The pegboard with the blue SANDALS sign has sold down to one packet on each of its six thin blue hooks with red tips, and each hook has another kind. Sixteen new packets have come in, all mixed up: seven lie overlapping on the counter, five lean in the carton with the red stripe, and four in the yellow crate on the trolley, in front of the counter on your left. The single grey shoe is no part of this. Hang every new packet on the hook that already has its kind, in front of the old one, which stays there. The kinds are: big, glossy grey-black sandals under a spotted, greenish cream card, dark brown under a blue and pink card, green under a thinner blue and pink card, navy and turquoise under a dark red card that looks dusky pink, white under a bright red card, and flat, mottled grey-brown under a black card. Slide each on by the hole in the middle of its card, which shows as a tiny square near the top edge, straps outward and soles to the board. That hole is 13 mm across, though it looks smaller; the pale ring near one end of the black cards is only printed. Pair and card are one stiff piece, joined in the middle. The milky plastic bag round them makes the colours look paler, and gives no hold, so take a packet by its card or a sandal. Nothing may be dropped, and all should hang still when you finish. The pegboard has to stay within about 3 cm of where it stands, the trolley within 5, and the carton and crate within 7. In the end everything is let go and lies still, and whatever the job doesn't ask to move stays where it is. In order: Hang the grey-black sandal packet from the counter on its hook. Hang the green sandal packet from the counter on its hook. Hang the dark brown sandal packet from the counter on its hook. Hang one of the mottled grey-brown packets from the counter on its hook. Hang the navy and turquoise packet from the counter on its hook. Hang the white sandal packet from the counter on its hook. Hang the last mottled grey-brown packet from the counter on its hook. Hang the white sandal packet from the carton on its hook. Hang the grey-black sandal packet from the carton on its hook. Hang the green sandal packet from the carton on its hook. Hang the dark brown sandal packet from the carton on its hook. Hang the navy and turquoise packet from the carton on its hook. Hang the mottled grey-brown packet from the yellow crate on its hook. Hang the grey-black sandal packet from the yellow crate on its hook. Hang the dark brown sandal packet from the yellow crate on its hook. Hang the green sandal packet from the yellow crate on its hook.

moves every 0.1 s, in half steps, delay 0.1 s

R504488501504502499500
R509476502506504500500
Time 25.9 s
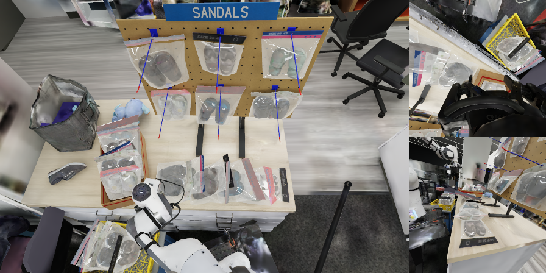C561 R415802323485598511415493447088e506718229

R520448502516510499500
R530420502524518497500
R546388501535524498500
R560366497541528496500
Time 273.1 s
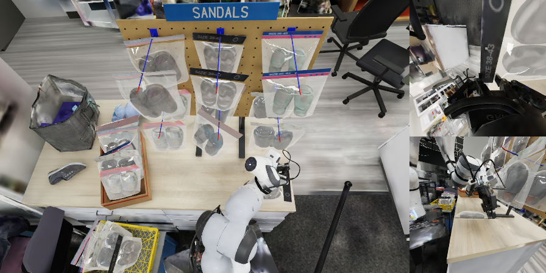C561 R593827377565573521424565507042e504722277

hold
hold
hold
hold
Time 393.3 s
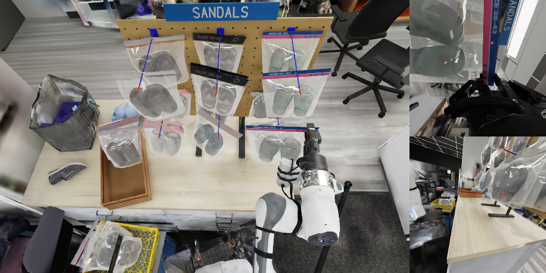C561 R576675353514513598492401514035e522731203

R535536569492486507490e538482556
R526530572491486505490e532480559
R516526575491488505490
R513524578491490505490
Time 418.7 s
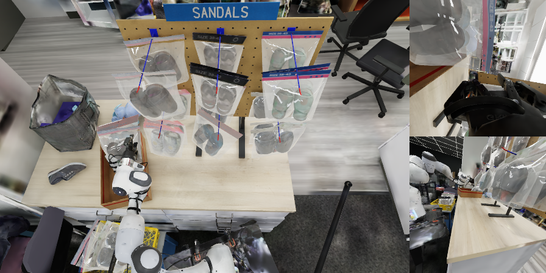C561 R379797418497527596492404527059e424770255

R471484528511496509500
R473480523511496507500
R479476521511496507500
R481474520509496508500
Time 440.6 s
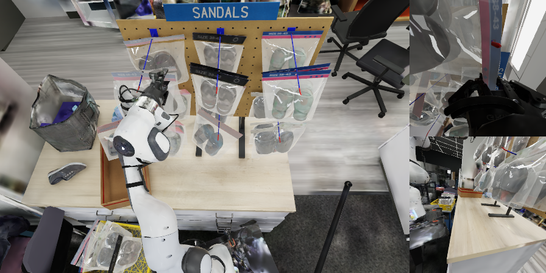C561 R455664409523521595499402521038e466725257

R498502520
R497504518
R497506518
R498508520
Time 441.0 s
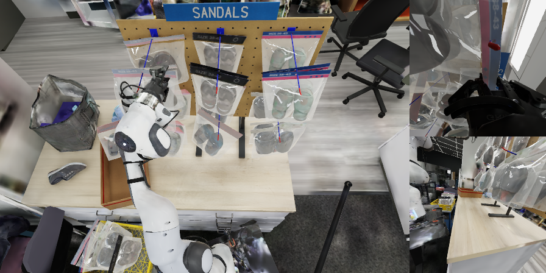C561 R455663412522520595499402521038e466725261

R499510517
R498510515
R497508509496500501525
R495508506496500501525
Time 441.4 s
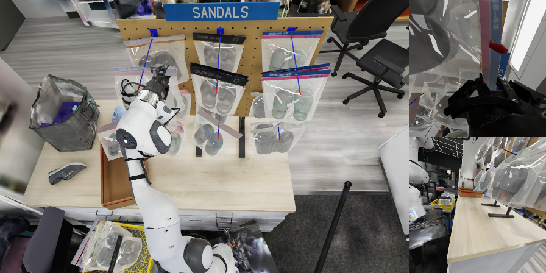C561 R455663415522520595499402521038e467726264

R495510504496500501525
R496512501496500499518
R494516502496500499510
R494518502
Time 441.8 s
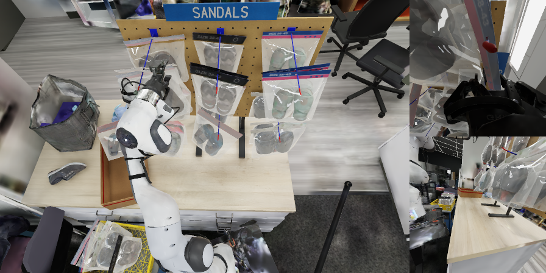C561 R455662415522519596500402520062e467726265

R496514501
R498510501
R498508501
R498504501
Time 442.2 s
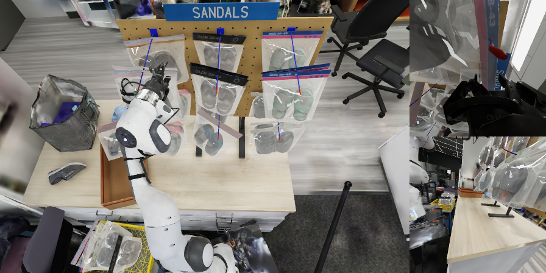C561 R455664415522521595500402521063e467726265

R498504501
hold
hold
hold
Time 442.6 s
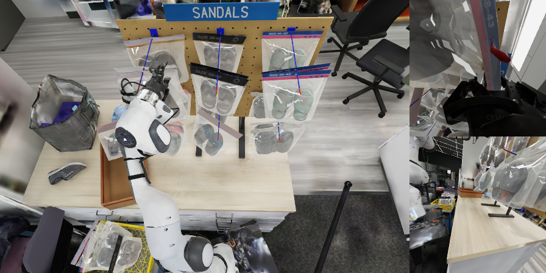C561 R455664416522521595500402522063e467726265

hold
hold
hold
hold
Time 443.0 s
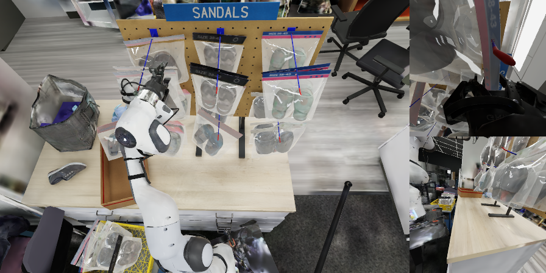C561 R454665416522521595500402522063e467726265

hold
hold
hold
hold
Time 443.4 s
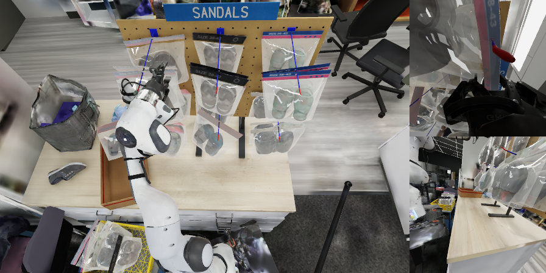C561 R455664416522521595499402522063e467726264

hold
hold
hold
hold
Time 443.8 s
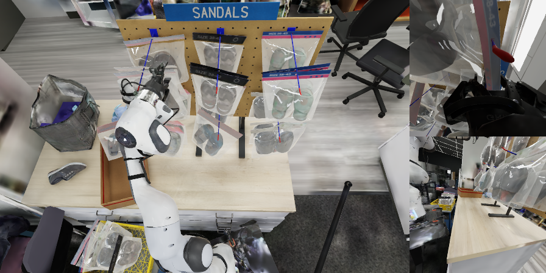C561 R455664415522521595499402522063e466726264

hold
hold
hold
hold
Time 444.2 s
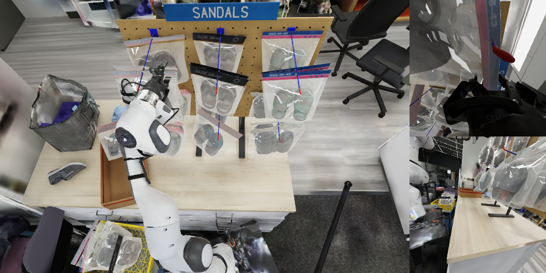C561 R455664415522521595499402522063e466726264

hold
hold
hold
hold
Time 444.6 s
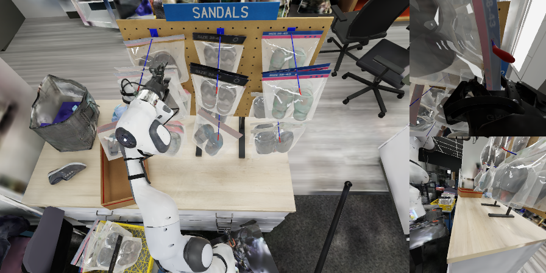C561 R455664416522521595499402522063e466726264

hold
hold
hold
hold
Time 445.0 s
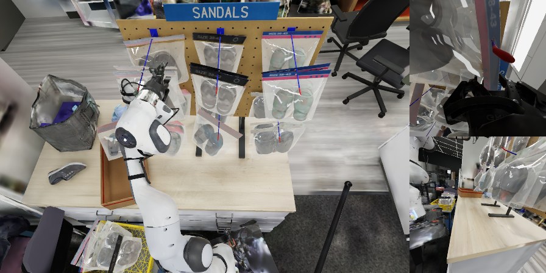C561 R455664416522521595499402522063e466726264

hold
hold
hold
hold
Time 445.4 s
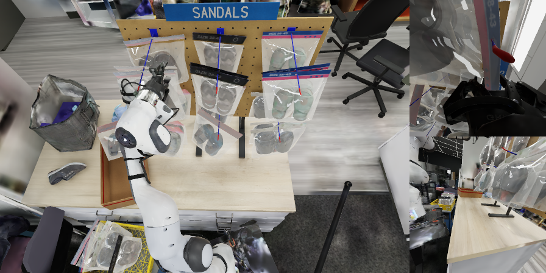C561 R455664416522521595499402522063e466726264

hold
R500500492
R499500484
R497500461
R495502441
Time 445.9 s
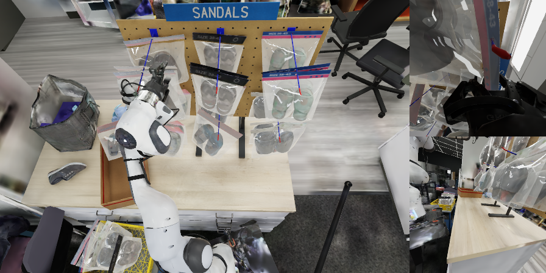C561 R455664414522521595499402522063e466726262

R493504421
R494506410
R495510414
R489524416497504497500
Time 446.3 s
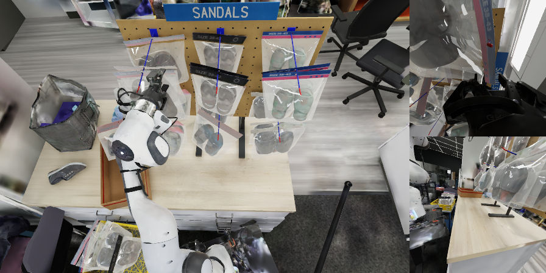C561 R453663403521521596500402522063e466724252

R485538417495504497500
R485542429495506497500
R476560440491506497513
R469578453489508497513
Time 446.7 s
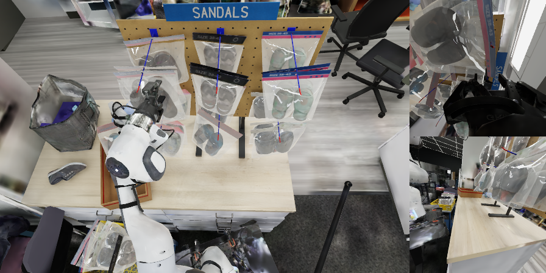C561 R451665392520522596501403522064e463725240

R468584464487508498510
R461590474485508498500
R458592479484508501500
R452596485482508503500
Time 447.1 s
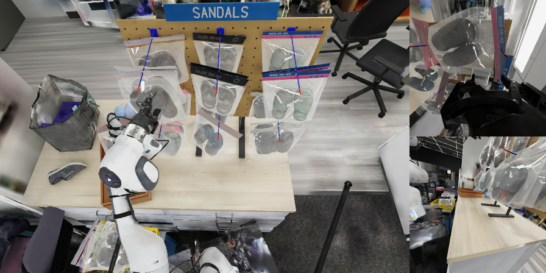C561 R445674387521527594499404528076e460728234

R460578491486506502500
R452578493486504502500
R446580495484504503500
R438588494483502505500
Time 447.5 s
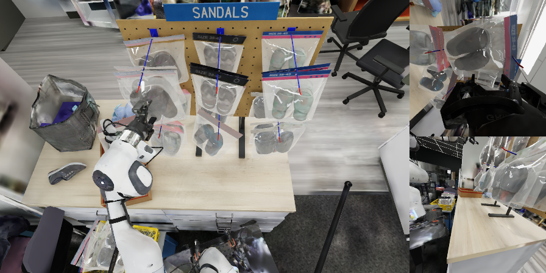C561 R439684385521533592500406534076e457730231

R446574495485502505500
R444574494485502505500
R442576494485500505500
R433584493482500503500
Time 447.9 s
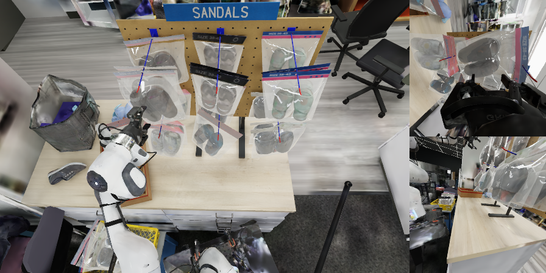C561 R431693384519539590501408540076e456731230

R444570496484500503500
R443572496485500505500
R441574499485498505500
R433582499483498505500
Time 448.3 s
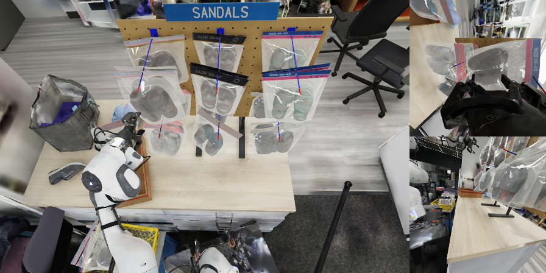C561 R422702383516545588501411546076e455732230

R446570502485498505500
R445572506485498505500
R445574510485498507500
R439584514483496507500
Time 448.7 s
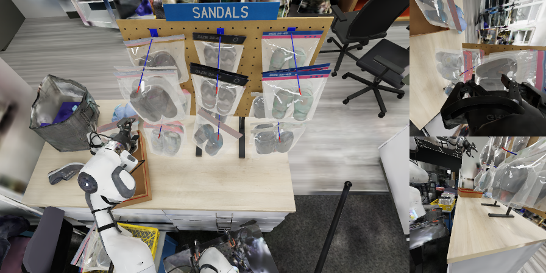C561 R414711382513550585500414551076e454733230

R450570515487498506500
R451570519487498506500
R449574524487496506500
R442582528486494508500
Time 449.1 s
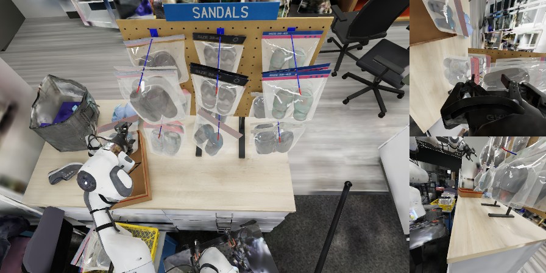C561 R407721383509555583501417556076e453733232

R451566525490496507500
R453566531492496507500
R450570534492494509500
R445580539490492509500
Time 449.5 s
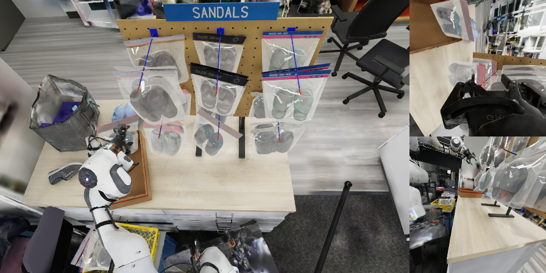C561 R400732386505560580500420560076e452733235

R455566532492494509500
R457566536492494507500
R453568539492494509500
R447576545492492509500
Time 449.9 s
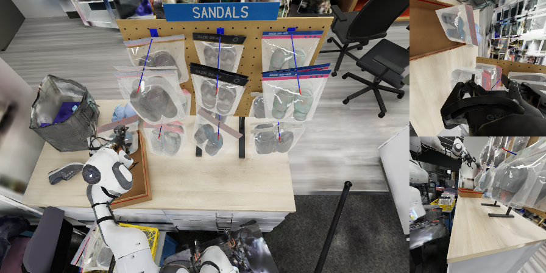C561 R395741390502562578500422562076e451734239

R457562538494494508500
R458562542495492506500
R456562542496490507500
R451572546496488507500
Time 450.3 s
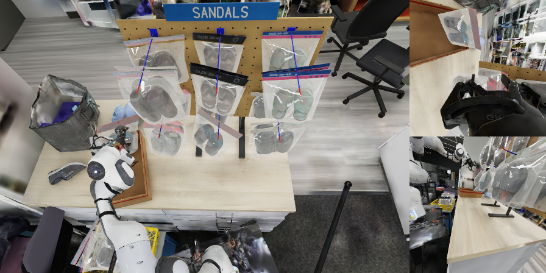C561 R391751396498564577500423564076e449735244

R460558539495490506500
R462562541497490505500
R460562541497488505500
R456572547499486504500
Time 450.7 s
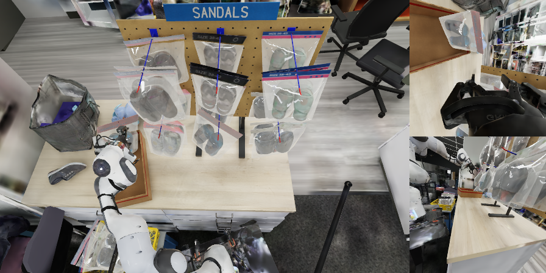C561 R387761402494565576500424565076e447737249

R461560539499490504500e481522541
R465562542501490504500e477528540
R463566544505490503500
R460576548507488502500
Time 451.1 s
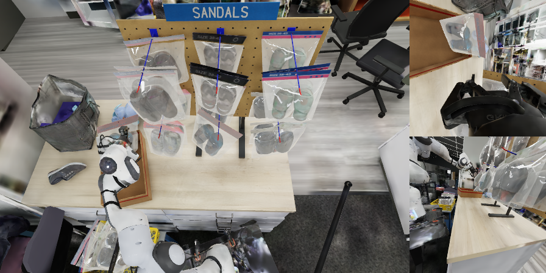C561 R383770407488564576500424565076e445739254

R466566541506492500500
R469572543507492502500
R467572543507492504500
R463580544510490505500
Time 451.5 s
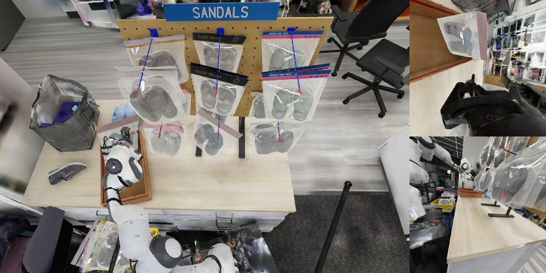C561 R380780413485561577498422562076e442743259

R469566536507490504500
R472570538507490504500
R468574539509490503500
R466576539510490505500
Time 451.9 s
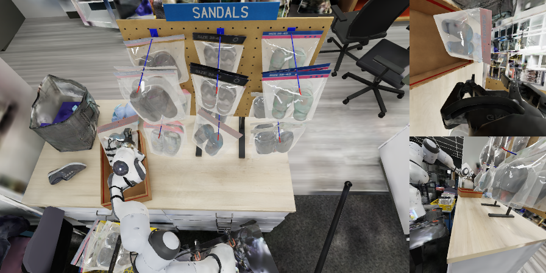C561 R378791418482558580498419558076e439748264

R469564534507492504500
R468558533507492504500
R465546529508492506500
R462538526508492506500
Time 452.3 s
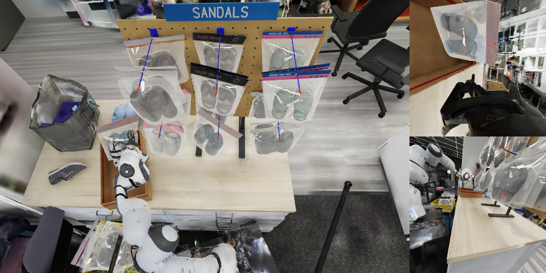C561 R378802423479553582498416554076e437753270

R463532524506492505500
R465526521506492505500
R465518517504492505500
R467514514504494505500
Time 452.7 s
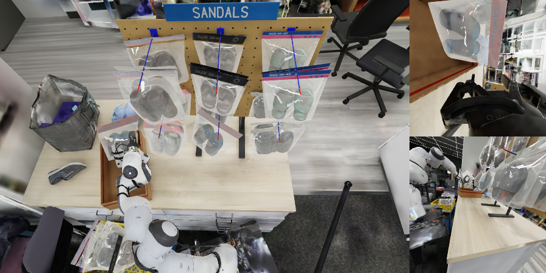C561 R377807425478551583498414552076e436756273

R467512514502494506500
R466512512502494506500
R466514512502494506500
R468512512501494504500
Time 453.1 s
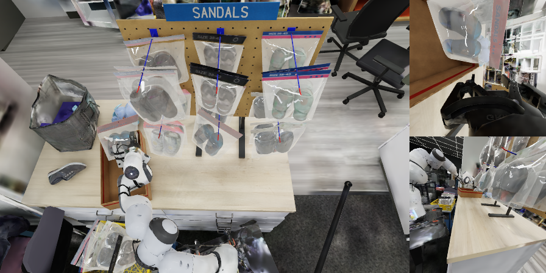C561 R376809427477549584498414550076e436757275

R470506511501494504500
R469502509501494504500
R471498507501494504500
R470496505501494504500
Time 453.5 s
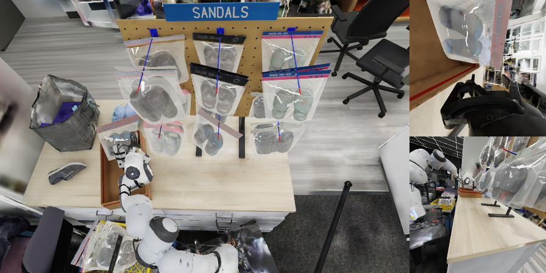C561 R376811428476549584498413550076e436759276

R470496503499494504500
R470496503499494504500
R476496503
R485496505
